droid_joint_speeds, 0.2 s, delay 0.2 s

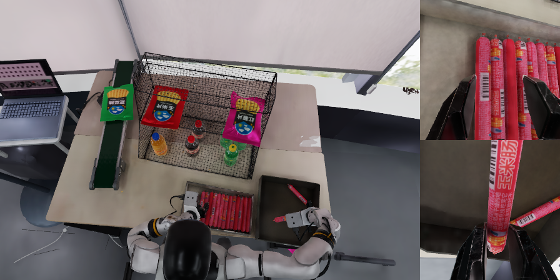R joints -37 -113 69 27 5 -50 39, 185 -408 91, 22 -4 -97, 95 24 21, 16. L joints -26 27 -50 -42 -93 22 83, 218 -11 52, 62 -34 -71, -13 -93 33, 42. Camera -10 -43 1113, 44 1 -90, 5 -100 1

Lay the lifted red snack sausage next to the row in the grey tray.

[0.00, 0.00, 0.00, 0.00, 0.00, 0.00, 0.00, 1.00, 0.08, 0.22, 0.16, -0.13, -0.10, 0.00, -0.30, 0.48]
